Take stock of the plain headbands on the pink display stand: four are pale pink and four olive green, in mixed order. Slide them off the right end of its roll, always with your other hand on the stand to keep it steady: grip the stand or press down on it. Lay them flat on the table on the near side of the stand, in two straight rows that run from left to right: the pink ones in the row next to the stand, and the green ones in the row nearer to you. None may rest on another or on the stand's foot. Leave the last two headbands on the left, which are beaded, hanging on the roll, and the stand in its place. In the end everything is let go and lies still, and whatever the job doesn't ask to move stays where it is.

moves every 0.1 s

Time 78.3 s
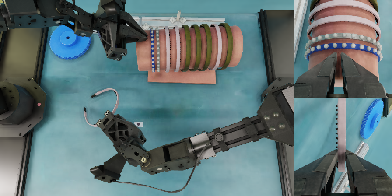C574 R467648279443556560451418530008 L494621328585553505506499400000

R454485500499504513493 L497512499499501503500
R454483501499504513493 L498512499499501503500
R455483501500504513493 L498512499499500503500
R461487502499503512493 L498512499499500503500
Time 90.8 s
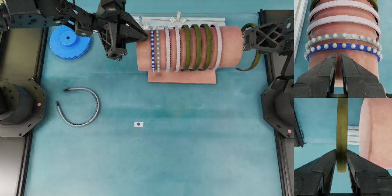C574 R571620322499593536400501495012 L494621328585553505506499400000

R512498474500499503490 L497512499499500503500
R505498466500500504490 L497512499499500503500
R503498460499499504490 L497512499499500503500
R503499459499499504490 L497512499499500503500
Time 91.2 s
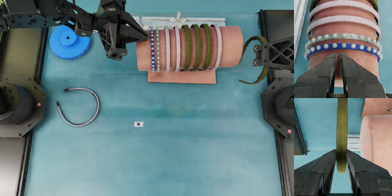C574 R574620312494593535400496496012 L494621328585553505506499400000

R504498459500499504490 L497512499499500503500
R503498459500498503490 L497512499499500503500
R499499459500498504490 L497512499499501503500
R495500459500499505490 L497512499499501503500
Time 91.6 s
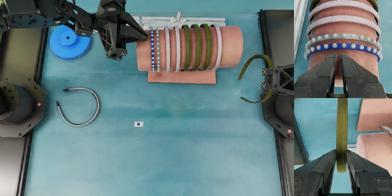C574 R574620296488593534401489497012 L494621328585553505506499400000

R494500466500499504490 L497512499499500503500
R488501468500499505490 L497512499499500503500
R481501467499500507490 L497512499499500503500
R481499471499499506490 L497512499499500503500
